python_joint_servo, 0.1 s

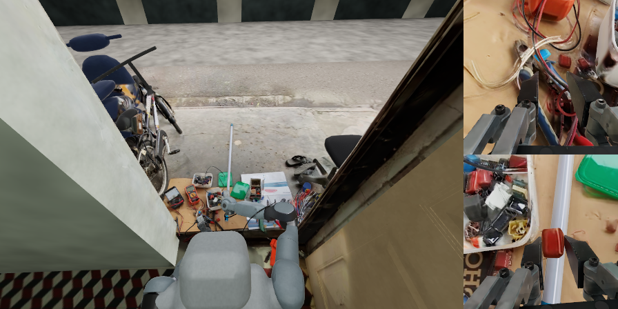R joints 9 72 -73 75 122 -14 49, 624 3 105, 51 9 -85, 13 -99 -2, 23. L joints 57 -71 9 -92 -53 0 -60, 539 188 66, 78 29 -55, 46 -87 19, 27. Camera -76 -37 1345, 70 -1 -71, -3 -100 -1
right.servo_j([0.154, 1.260, -1.266, 1.305, 2.136, -0.250, 0.862])
right.gripper.move(0.023)
left.servo_j([0.990, -1.232, 0.161, -1.598, -0.926, -0.006, -1.045])
left.gripper.move(0.027)

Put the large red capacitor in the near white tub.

right.servo_j([0.162, 1.372, -1.305, 1.160, 2.018, -0.288, 0.701])
right.gripper.move(0.010)
left.gripper.move(0.026)
